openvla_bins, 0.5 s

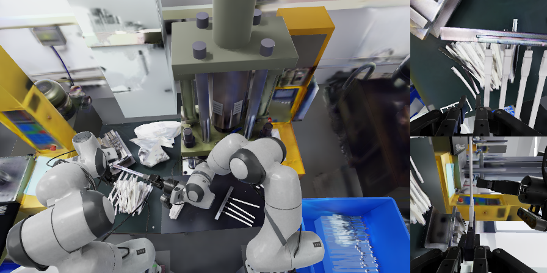R -293 203 1224, -93 -29 23, -4 -54 -84, 16. L -464 225 1197, 0 64 77, 95 23 -20, 17. Camera 1327, -2 -53 -85

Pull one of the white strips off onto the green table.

128 128 128 128 128 128 0 139 123 131 129 128 131 51
